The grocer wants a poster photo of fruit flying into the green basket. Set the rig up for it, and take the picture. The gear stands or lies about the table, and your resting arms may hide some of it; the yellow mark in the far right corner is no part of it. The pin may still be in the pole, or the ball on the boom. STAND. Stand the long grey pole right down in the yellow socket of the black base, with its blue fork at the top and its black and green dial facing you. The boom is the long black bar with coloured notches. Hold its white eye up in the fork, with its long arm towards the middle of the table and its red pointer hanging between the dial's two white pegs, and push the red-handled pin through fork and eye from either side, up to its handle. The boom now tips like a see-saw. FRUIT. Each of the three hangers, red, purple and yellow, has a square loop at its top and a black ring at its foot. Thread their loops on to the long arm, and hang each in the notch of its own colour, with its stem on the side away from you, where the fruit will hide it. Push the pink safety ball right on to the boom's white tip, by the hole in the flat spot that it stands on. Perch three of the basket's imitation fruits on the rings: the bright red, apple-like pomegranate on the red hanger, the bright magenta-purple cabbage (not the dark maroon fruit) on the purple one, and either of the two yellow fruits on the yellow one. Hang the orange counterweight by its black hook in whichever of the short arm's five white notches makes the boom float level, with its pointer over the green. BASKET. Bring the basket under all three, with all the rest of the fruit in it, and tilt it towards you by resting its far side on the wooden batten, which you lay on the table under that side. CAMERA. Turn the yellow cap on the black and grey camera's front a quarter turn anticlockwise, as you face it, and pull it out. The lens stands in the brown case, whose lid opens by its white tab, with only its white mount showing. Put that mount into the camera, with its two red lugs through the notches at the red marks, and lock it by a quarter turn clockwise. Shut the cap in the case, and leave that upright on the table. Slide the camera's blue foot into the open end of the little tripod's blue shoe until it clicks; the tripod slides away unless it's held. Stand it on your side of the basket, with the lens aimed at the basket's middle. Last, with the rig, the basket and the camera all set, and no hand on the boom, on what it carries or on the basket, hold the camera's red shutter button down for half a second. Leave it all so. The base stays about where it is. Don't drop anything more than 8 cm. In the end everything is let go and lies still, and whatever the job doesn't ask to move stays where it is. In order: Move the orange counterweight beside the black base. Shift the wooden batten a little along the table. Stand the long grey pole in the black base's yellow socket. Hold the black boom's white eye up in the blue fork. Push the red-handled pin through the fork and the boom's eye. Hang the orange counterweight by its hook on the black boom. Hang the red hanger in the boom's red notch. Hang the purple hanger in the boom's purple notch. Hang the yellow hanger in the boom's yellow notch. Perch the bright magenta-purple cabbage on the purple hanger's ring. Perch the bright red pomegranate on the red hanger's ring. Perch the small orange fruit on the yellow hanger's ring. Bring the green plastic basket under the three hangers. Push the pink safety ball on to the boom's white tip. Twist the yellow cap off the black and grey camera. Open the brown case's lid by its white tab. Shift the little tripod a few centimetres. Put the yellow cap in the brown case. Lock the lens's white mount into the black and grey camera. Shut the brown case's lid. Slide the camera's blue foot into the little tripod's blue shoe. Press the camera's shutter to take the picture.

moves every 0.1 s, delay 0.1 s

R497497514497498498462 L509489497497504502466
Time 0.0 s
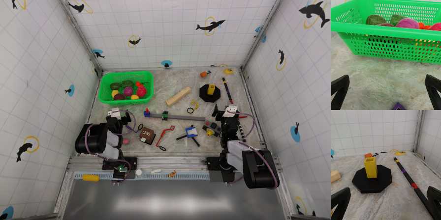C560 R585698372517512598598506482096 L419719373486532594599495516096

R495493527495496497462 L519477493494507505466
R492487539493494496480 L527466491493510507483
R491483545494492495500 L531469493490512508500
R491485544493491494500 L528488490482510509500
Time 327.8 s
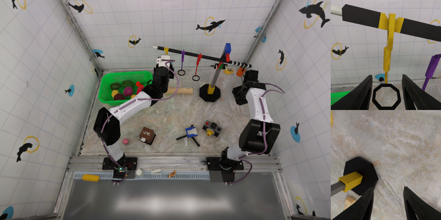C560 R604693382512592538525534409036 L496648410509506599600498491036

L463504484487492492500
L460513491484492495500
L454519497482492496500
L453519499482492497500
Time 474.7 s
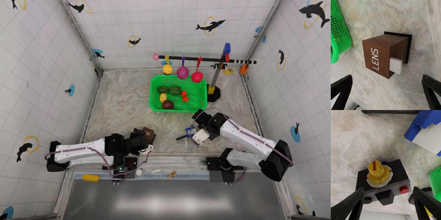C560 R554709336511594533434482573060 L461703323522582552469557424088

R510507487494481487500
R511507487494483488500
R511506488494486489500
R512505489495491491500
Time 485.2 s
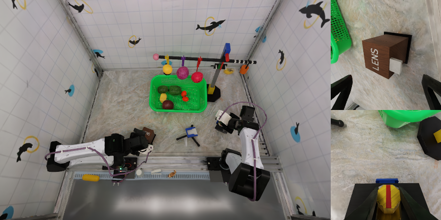C560 R577707353470575559557465574023 L461703323522582552469557423088

R505489521515511528490
R507490520516510528490
R509490520516509528490
R511491519516508528490
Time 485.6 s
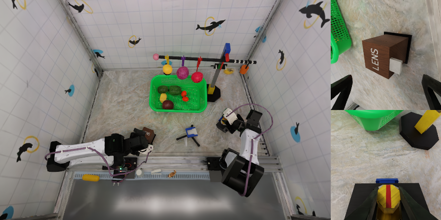C560 R584709356469565569577475558023 L461703323522582552469557423088

R513491518517508528490
R514492516518507527490
R513493514518506525490
R506489512517501518490
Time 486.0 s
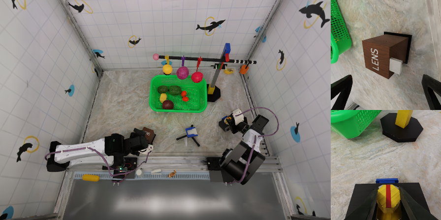C560 R594713359469554579592494540023 L461703323522582552469557423088

R501490511516499514490
R499491509516497512490
R498496507514497512490
R495497505512496510490
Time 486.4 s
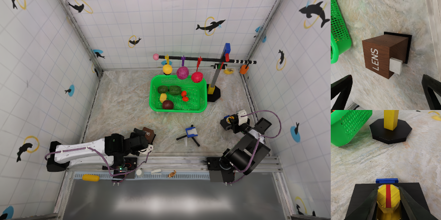C560 R598715360470548583594499534023 L461703323522582552469557423088

R492494505513495507490
R491495504512495506490
R490497502510495506490
R490499501509495506490
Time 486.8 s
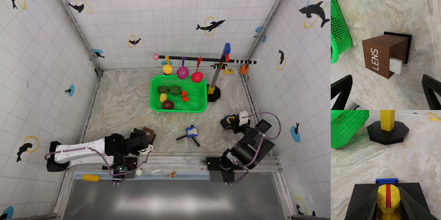C560 R599717361469543585594501534023 L461703323522582552469557423088

R489501500508495506490
R489502498506495506490
R489503497505496506490
R488503496504496506490
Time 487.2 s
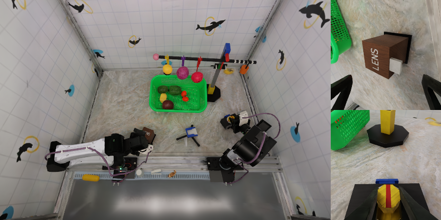C560 R599717362468540586594500535023 L461703323522582552469557423088

R488503496504496505490
R488503496503496505490
R488503496503497506490
R488503496503497506490
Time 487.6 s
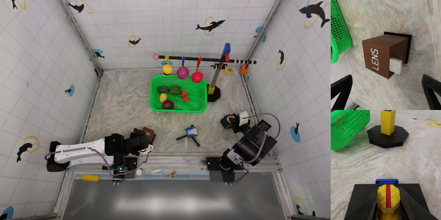C560 R599717362468539586594499535023 L461703323522582552469557423088

R488503496503497506490
R489503495502497505490
R490502495500497505490
R492502496499498504490
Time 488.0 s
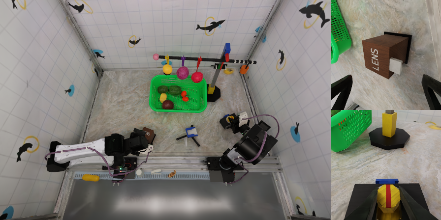C560 R598717362467536587593500536023 L461703323522582552469557423088

R494502497499498503490
R495501498499498503490
R497501498
R498501499
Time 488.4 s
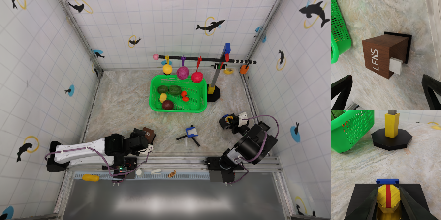C560 R597717362464535587593502537023 L461703323522582552469557423088

hold
hold
hold
hold
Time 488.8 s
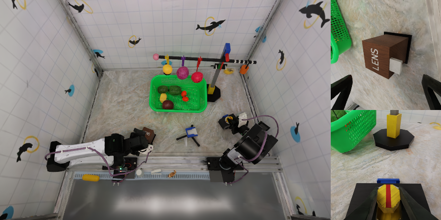C560 R596717361463535586592502538023 L461703323522582552469557423088

hold
R501500500499501500526 L502509506500500500495
R501500501499501500526 L503518512500501500495
R502498500500501499522 L504524514500501500490
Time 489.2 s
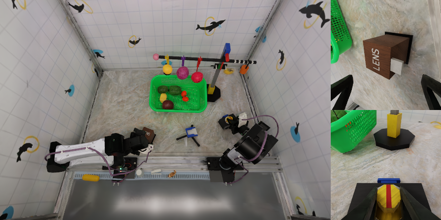C560 R596717361462535586592504539037 L461704324522582553471557423085

R506496500501501497500 L507525513500503501490
R509493495502501496500 L511519509500505499490
R511491490501501497500 L511515508500504499490
R510491491502501497500 L509511504499504500492
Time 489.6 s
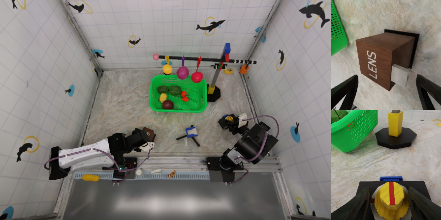C560 R596718360462536585592506538048 L461710329520582553471557423071

R507488492503499496500 L507509502499503500500
R505485493505498495500 L505508500
R507483494506498494500 L502508500
R506482495507498494500 L501508499
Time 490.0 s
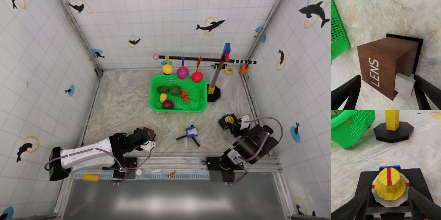C560 R598718355464539585593509536048 L463712330523582553471558424065

R506483497507498495500 L500508499
R506483497507498495500 L500508498
R506483497507498495500 L499508498
R506483498507498495500 L499506498
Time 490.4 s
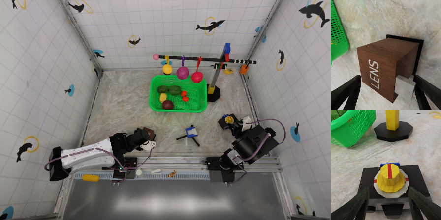C560 R599717353464539585593509536048 L463713330522582553470557424065

R504485500507498495500 L500504499
R504487502507498496500
R504488503507499496500
R506488504507499496500
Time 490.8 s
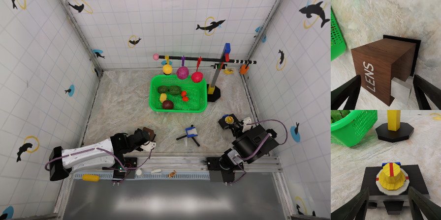C560 R599716352463539584593508537048 L463714330522582552469557424065

R506488505506500496500
R506488505506500496500
R506490504505500496500
R506491504505500496500
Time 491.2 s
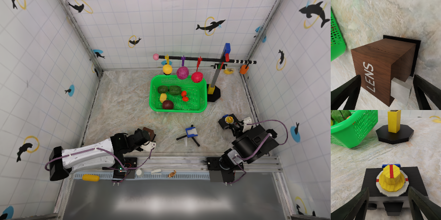C560 R599715352463537585592507538048 L463714330522582552469557424065

R505494503503500497500
R502497502502500497500
R502499501
hold
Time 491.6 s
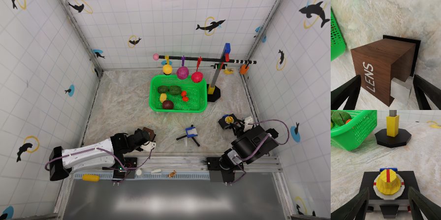C560 R600713353464535586593503538048 L463714330522582552469557424065

hold
hold
R499502500
R499502500
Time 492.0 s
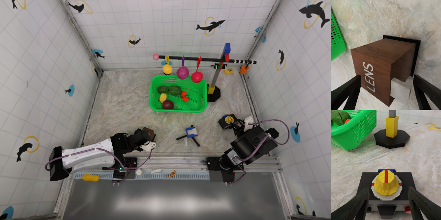C560 R601713353464535586593502538048 L463714330522582552469557424065

R499502499
R498502499
R498502499
R498502499
R495494496497494497534 L501496502
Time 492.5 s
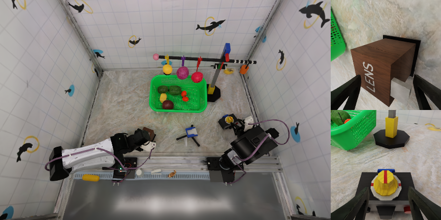C560 R601713353464535587593501538048 L463714330522582552469557424065

R491486493494487492534 L501492503
R485481493491482488518 L502487504
R477484491489479487500 L504482505499501500500
R465493489485477488500 L506477505
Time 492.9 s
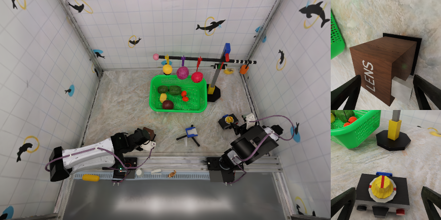C560 R601707354460540582588493546081 L463713331521583552469556423065

R463496488484478488500 L506475505
R465498489483479486500 L504475505498502500500
R467499489483480485500 L504473506497501500500
R469500490484482484500 L505471508497501501500
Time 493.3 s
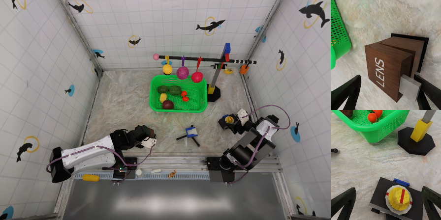C560 R590704354449554567573487567081 L464708333521584551470555422065

R471500490484483484500 L506471507497502501500
R471500490484485482500 L506474509497503502500
R471499491485487481500 L505476510496503502500
R469497490486488479500 L506478513496503501500
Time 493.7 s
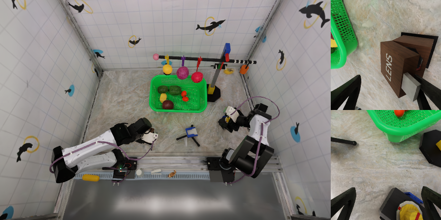C560 R578703354446569548553483583081 L466701337519585548469552420065

R470495489488490478500 L508479514496503501500
R471493488490491477500 L509483514497503501500
R472492487491493477500 L510485514497503501500
R484494490493498482500 L507488510497503501500
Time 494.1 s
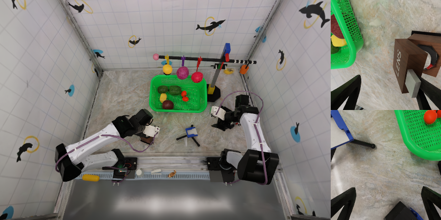C560 R561700351453583531528481594081 L468697343517587546468549419065

R485494488494498482500 L508489511497503500500
R483494485495497481500 L508490512497503500500
R484493487497496483500 L507490511498502500500
R484493485496495481500 L509492513498502500500
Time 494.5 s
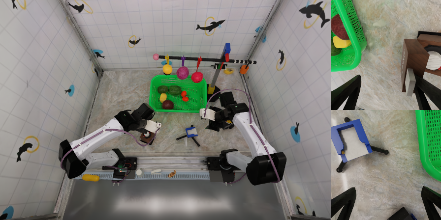C560 R550697346462590523514481597081 L470696348516589543468546417065

R484495484495494479500 L510493515497502500500
R479497481494490477500 L511495519497502500500
R482500482494490477500 L511497519497502500500
R495501489496496481500 L509497513498503500500
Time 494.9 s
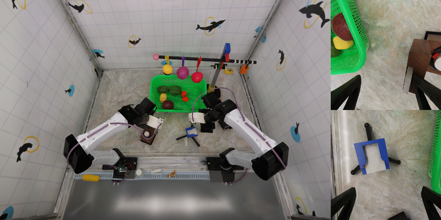C560 R541696341472595514499485599081 L471696352515590540467543416065

R498503494496497482500 L508497510
R498504496497497483500 L507497507
R494504497497495484500 L507498507
R495504497498495486500 L507498507499501499500
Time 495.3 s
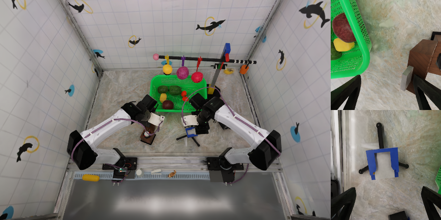C560 R535697338484598507490491599081 L473697355515591539466542416065

R501501499500498489500 L506497505
R502501500501498490500 L506497504
R502501501500498490500 L506497504498502499500
R500502501500498490500 L506498504
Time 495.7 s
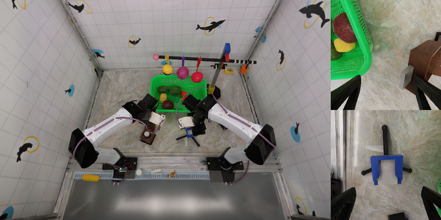C560 R532698336489599504485495599081 L474698357514591539466542416065

R500503501500498490500 L506499505
R502502501501498491500 L506498504
R504501502501499492500 L506498503498501500500
R506500502501500492500 L506498504
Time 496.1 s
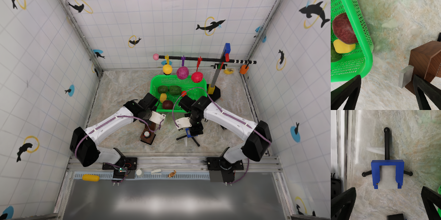C560 R530700336492600502482497598081 L474699359515591538466541415065

R507499502501500493500 L505497503
R507499502502500493500 L504496501
R507499502502500493500 L503495500
R507499502502500493500 L503495500
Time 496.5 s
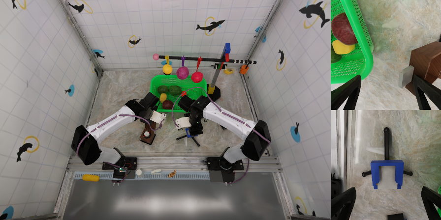C560 R530700336493600502482497598081 L475700359514592538466540415065

R506500501501500494500 L503495500
R506500501501500496500 L503495500
R504500500 L503495500
L501497499
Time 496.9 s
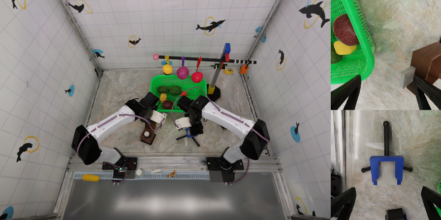C560 R531700337499600503482497598081 L476698360515591538466541415065

hold
L499501498
hold
hold
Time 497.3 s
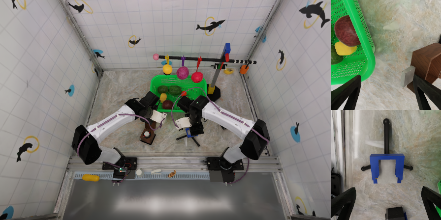C560 R532700337499600503482497598081 L476698359515592537466540415065

hold
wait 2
R499514500 L498494495
R498527500 L496488489
R499536500 L494482483500498499500
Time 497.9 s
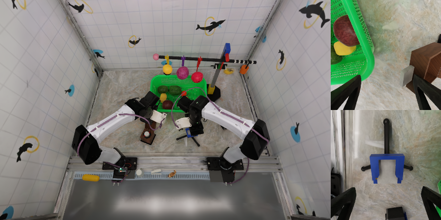C560 R532701336500600503482497598082 L475698359514592536465539415065

R497538502 L492475479500496499500
R494531505502500503500 L490477474497490497500
R493527506502500503500 L489483470494485495500
R493521506502500503500 L488494468490479495500
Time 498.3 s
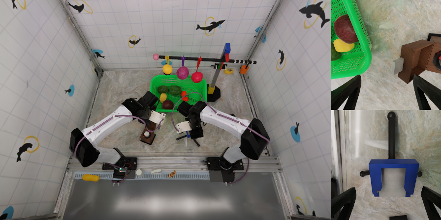C560 R533711336501600502482498598082 L473693354514593534470536412065

R495517505 L488500466487476494500
R496512504 L491502467486474493500
R497510502 L492502468486474492500
R498509501 L492503469487473491500
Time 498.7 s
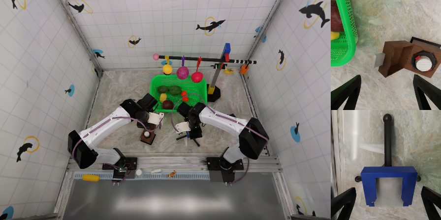C560 R532712337499600503482496598082 L471694347511596526489527404065

R499509501 L491505470487473491500
R500509500 L490509470486472492500
R500508500 L488513471486474493500
R499504500 L490513476488479495500
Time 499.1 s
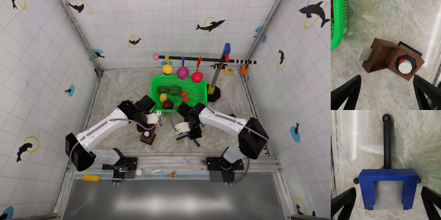C560 R532714337499600504482496598082 L469694341514597518514516402065

R499502501 L490512481490482496500
L490511486492484497500
L489511487493485497500
L489511487494486498500
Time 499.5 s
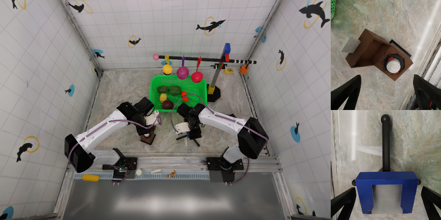C560 R531715337498600504482496598082 L468697338515598512530507405065

L491509489495489498500
L491509491496489498500
L491510492496489498500
L492509492496491498500
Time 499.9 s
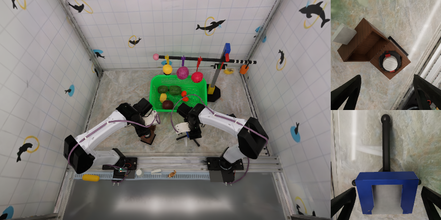C560 R531715337498600504482496598082 L465699336515598509539502408065

L495506493497494498500
L496504494499496498500
L497503494499497499500
L497503494499497499500
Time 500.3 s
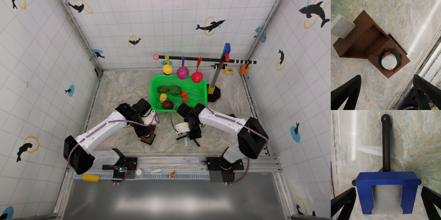C560 R531715337498600504482496598082 L465700336515599507542500409065

L497503494499497499500
L497503496
L498502498
hold
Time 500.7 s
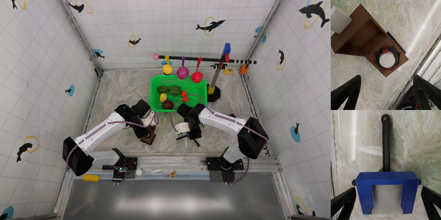C560 R531715337498600504482496598082 L464701334516599507544499410065

hold
R500500499499500500494
R500500499499500500494
R500500499499500500488
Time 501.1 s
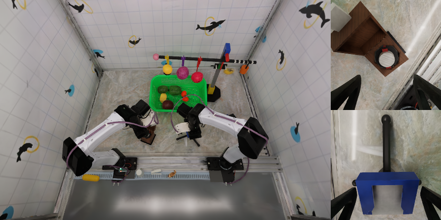C560 R531715337498600504482496598078 L463701334516599506545499411065

R500499500500500500488
R500499500500500500488
R500499500500500500488
R500499500500500500488
